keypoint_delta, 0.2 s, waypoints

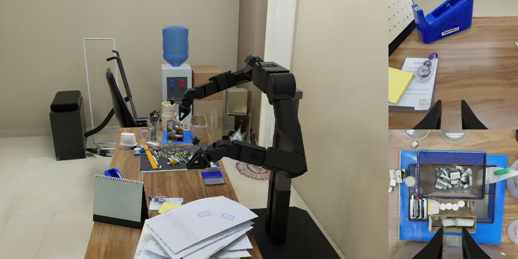R -86 697 2107, -36 93 -3, -10 0 100, 19. L -23 689 1410, -86 50 -5, -6 -1 100, 20. Camera 824, 0 34 94, 100 0 0

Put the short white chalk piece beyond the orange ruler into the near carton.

R500506506502502515505502490 L500500500500500500500500500
